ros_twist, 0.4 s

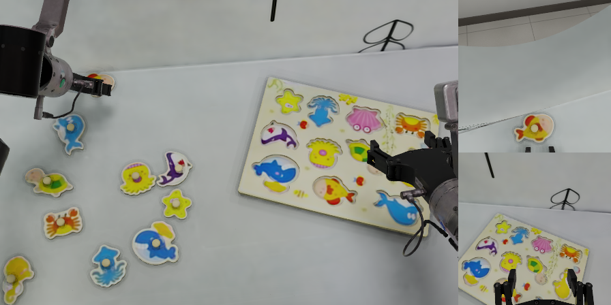R 461 -216 153, 80 14 -59, 18 -98 1, 71. L 617 257 52, 45 -8 -89, -16 -99 1, 25. Camera 115 21 847, 44 0 -90, 0 -100 0

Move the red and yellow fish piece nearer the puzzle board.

right_twist: {linear: {x: 0.000, y: 0.000, z: 0.000}, angular: {x: 0.00, y: 0.00, z: 0.00}}
right_gripper: {position: 0.071}
left_twist: {linear: {x: 0.000, y: 0.000, z: 0.001}, angular: {x: 0.01, y: 0.00, z: 0.00}}
left_gripper: {position: 0.024}
